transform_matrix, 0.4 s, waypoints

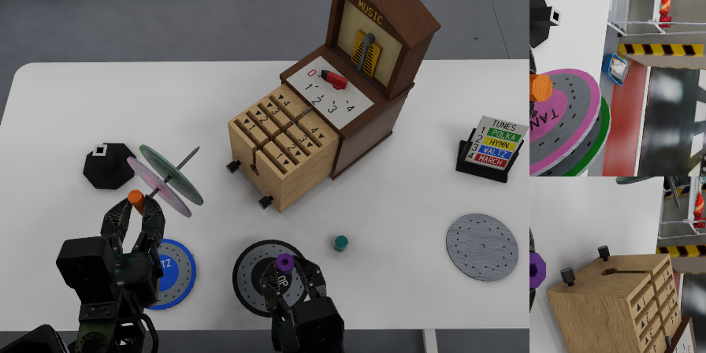R 336 -30 149, 85 21 -47, 25 -97 1, 27. L 412 187 208, 93 6 -37, 9 -99 6, 20. Camera 139 -4 858, 44 1 -90, 0 -100 -1
right matrix: 0.457 0.247 0.854 0.336 0.129 -0.969 0.211 -0.030 0.880 0.014 -0.475 0.149; gripper: 0.027
left matrix: 0.367 0.091 0.926 0.412 0.087 -0.994 0.063 0.187 0.926 0.057 -0.373 0.208; gripper: 0.020

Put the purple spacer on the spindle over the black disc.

right matrix: 0.460 0.182 0.869 0.337 0.088 -0.983 0.160 -0.014 0.883 0.003 -0.468 0.152; gripper: 0.000
left matrix: 0.367 0.091 0.926 0.412 0.086 -0.994 0.063 0.187 0.926 0.056 -0.373 0.208; gripper: 0.000
